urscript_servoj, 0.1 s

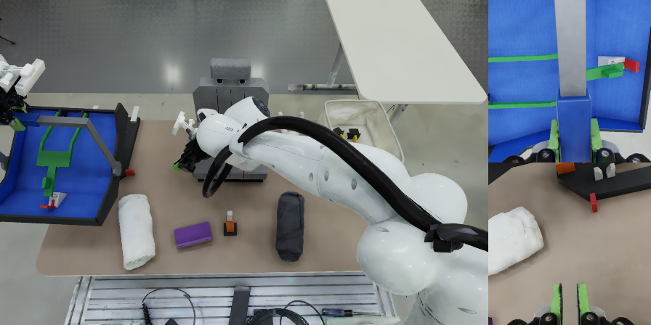R joints 35 24 10 -98 52 142 -72, 491 177 138, -4 73 -69, 98 -11 -18, 15. L joints 2 -16 7 -98 2 82 102, 448 482 391, -2 -1 -100, -100 8 1, 25. Camera 0 2 897, 55 -3 -83, -2 -100 3
servoj([0.6139, 0.4222, 0.1750, -1.7179, 0.9124, 2.4775, -1.2613]) # right
rq_move(212) # right
servoj([0.0300, -0.2708, 0.1183, -1.7059, 0.0264, 1.4339, 1.7803]) # left
rq_move(181) # left

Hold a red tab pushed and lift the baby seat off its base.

servoj([0.5997, 0.3381, 0.1497, -1.7962, 0.8575, 2.4337, -1.2358]) # right
rq_move(199) # right
servoj([0.0307, -0.3847, 0.1185, -1.8298, 0.0433, 1.4460, 1.7790]) # left
rq_move(255) # left
